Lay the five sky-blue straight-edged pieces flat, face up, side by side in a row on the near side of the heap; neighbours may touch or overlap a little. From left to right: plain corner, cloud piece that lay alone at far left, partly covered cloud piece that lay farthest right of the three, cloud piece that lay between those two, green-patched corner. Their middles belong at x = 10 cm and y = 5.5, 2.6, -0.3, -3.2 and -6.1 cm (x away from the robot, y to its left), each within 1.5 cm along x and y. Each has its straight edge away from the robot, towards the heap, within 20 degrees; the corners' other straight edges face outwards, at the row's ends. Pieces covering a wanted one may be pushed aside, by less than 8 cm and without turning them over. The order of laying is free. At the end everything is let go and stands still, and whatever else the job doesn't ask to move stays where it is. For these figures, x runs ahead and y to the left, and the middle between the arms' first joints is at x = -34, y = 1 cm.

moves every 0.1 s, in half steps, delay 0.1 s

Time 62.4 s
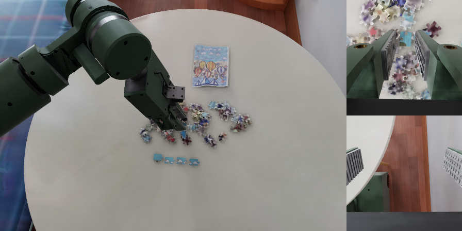C565 R600624253503595531599501486086e600612204 L499648315529596498496499400022e423571262

L504506499500508500478
L507512495500516500478
L505512495500508500489
L504512499
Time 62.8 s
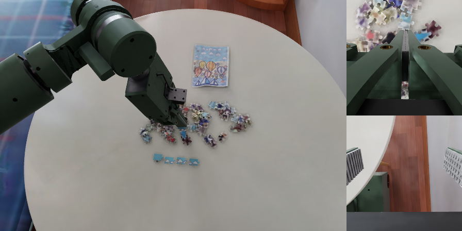C565 R600624253503595531599501486086e600612204 L500650315529596496490499401000e424568262

L502510498
L500506498
L500506500e490498508
L500506500e490496510
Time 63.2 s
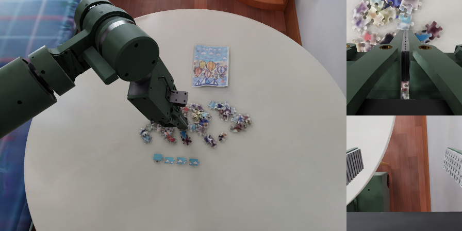C565 R600624253503595531599501486086e600612204 L500652314529596496490499401000e424568262

L496504499
L499502494
L500502490
L500502488
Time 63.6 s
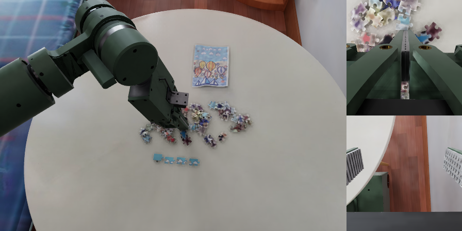C565 R600624253503595531599501486086e600612204 L500652314529596497489500401000e423569263

L500502488
L500502490
L499502492
L499502494e486502508
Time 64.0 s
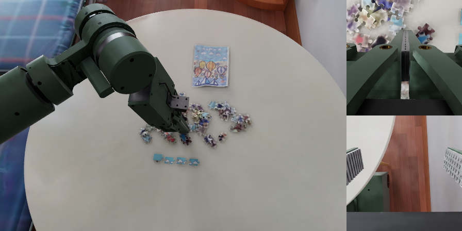C565 R600624253503595531599501486086e600612204 L500652312529596496489500401000e421572262

L496502497e484500509
L492502501
L492502501
L494502499
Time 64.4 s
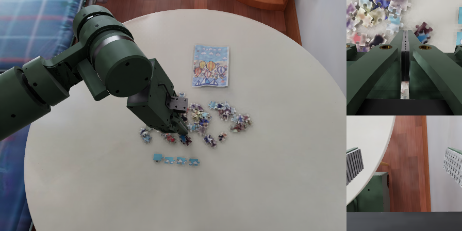C565 R600624253503595531599501486086e600612204 L500652311529596496489499401000e419572263

L494500499
L494500501
hold
L500498502
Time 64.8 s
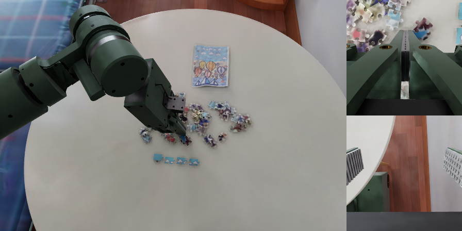C565 R600624253503595531599501486086e600612204 L499652311529596496489499401000e418573264

L500494502
L497494504500500500523
L499496504500500500523
L500498502500500500520e492492509
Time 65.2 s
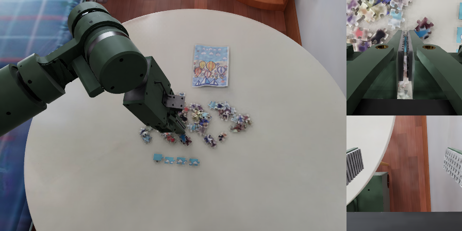C565 R600624253503595531599501486086e600612204 L498651312529596496490499401010e418572264

L500498500500500500505e493494507
hold
hold
hold
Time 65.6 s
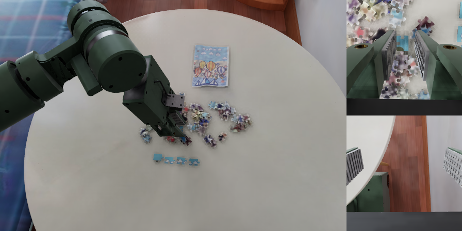C565 R600624253503595531599501486086e600612204 L498651312529596496490499401022e418571265

hold
hold
L499500504500500500479
L499502506500498500479
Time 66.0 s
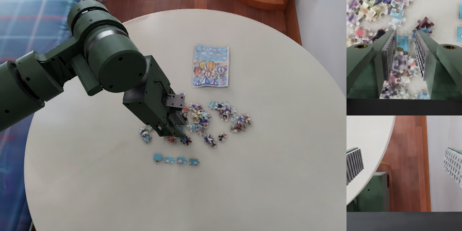C565 R600624253503595531599501486086e600612204 L498651312529596496490499401017e418571265

L500502502500498500489
L500502500
L500504500
L500506500
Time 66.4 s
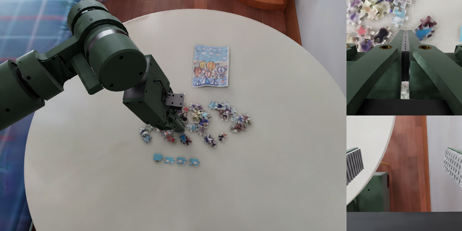C565 R600624253503595531599501486086e600612204 L498651313529596496491499400000e418571265

L500506500
hold
hold
L500502498
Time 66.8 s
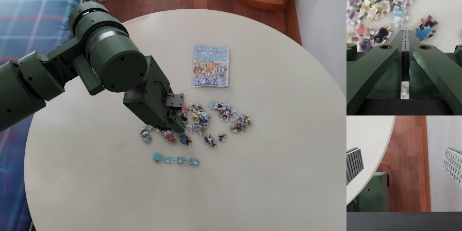C565 R600624253503595531599501486086e600612204 L498652313529596496491499400000e418571265

L501502494
L499502494
L499502494e487504506
L499502494e489502506
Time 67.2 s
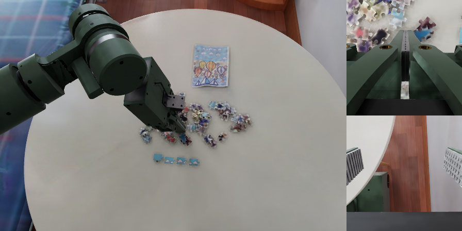C565 R600624253503595531599501486086e600612204 L499652312529596497491500400000e417572265

L497502495
L498498498
L498494500
L500494502500500500523
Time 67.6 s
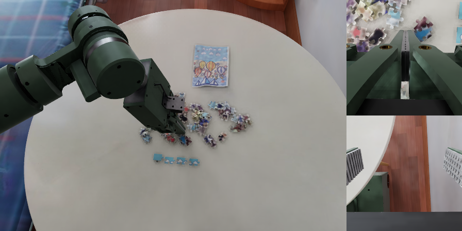C565 R600624253503595531599501486086e600612204 L498652311529596497491499400000e416572265

L499496504500500500523
L499498504500500500520
L500498502500500500505
hold
